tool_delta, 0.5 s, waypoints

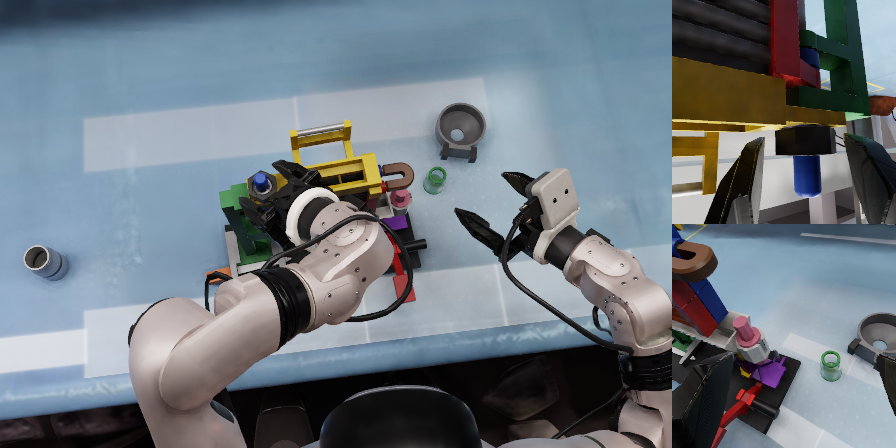R 185 764 256, -62 40 67, 77 20 60, 81. L -81 681 240, -59 58 56, -69 -1 -72, 47. Camera 952, 0 96 28, 100 0 0

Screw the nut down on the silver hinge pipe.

R500500500500500500501 L500500500500500500453
